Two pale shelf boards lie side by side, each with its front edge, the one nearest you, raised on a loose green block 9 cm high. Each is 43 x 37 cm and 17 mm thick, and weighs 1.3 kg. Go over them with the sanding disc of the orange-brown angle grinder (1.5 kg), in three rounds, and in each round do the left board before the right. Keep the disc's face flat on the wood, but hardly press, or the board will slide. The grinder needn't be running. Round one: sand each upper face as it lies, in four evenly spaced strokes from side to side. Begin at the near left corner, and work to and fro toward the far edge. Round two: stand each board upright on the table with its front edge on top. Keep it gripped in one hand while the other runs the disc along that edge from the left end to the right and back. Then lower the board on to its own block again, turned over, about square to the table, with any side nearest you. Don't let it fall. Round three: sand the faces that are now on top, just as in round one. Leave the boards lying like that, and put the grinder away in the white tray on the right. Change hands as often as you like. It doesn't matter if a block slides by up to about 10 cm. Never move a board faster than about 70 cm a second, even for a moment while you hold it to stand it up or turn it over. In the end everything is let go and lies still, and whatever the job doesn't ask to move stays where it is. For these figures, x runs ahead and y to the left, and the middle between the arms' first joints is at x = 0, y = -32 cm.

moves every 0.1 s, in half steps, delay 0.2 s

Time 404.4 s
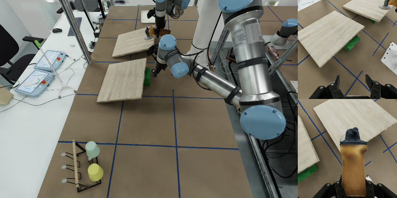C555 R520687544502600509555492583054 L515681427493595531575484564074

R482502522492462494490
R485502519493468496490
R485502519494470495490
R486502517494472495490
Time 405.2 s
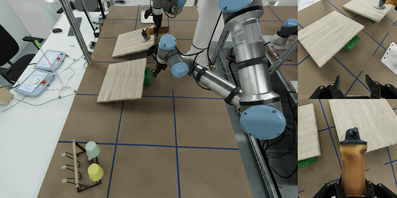C555 R517688549505600503531495595054 L515681427493595531575484564074

R491500511495482497490
R493500511495482497490
R493500511497484497490
R494500508498486499490
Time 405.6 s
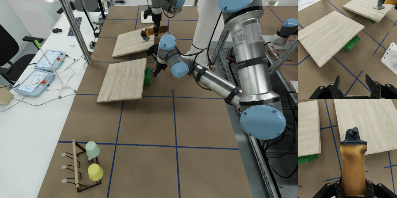C555 R516688550506600502523497597054 L515681427493595531575484564074

R494500508498488499490
R494500508498488499490
R493500506498488499490
R493500506498488499490
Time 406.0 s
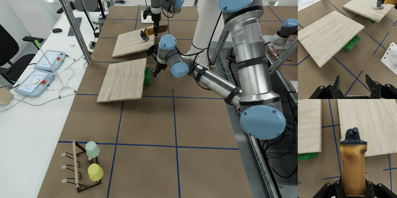C555 R515688551506600501517498598054 L515681427493595531575484564074

R493500506498490499490
R493500506498490499490
R494500508498490499490
R496502507498488499490
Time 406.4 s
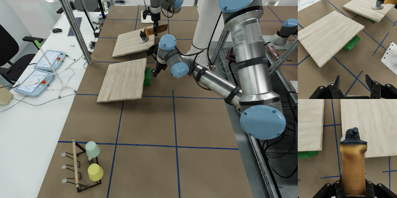C555 R514688552507600500513499599054 L515681427493595531575484564074

R496502507498488499490
R495500506498490499490
R497500503498494499490
hold
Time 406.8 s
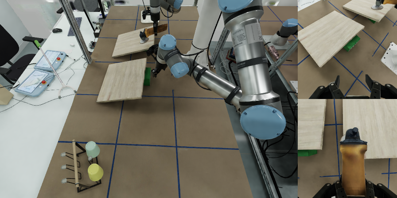C555 R514688553507600500508500600054 L515681427493595531575484564074

hold
hold
hold
hold
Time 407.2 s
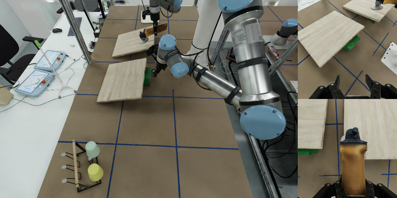C555 R514688553508600499507500600054 L515681427493595531575484564074

hold
R508508500501498498490
R516518499500498494490
R525526501502498491490
R531532499501498489490
R535536498501498489490
R535538498501498489490
R530532497500498492490
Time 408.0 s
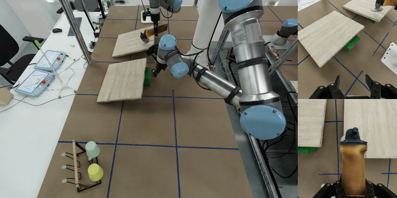C555 R516691553511599499506500600054 L515681427493595531575484564074

R529532498500498494490
R529532498
R527532498
R527530498
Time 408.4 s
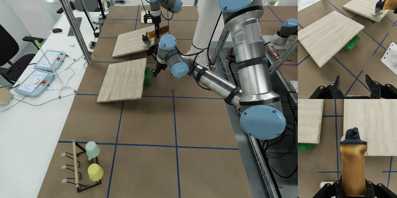C555 R519695553514599499505500600054 L515681427493595531575484564074

R524528497
R522526498
R522524498
R520522498
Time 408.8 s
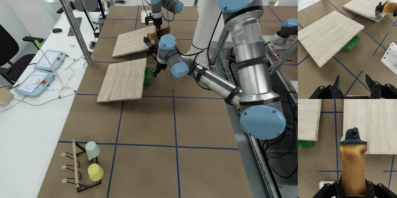C555 R522698553515599499505500600054 L515681427493595531575484564074

R518516511
R513512523
R510508534
R509504543
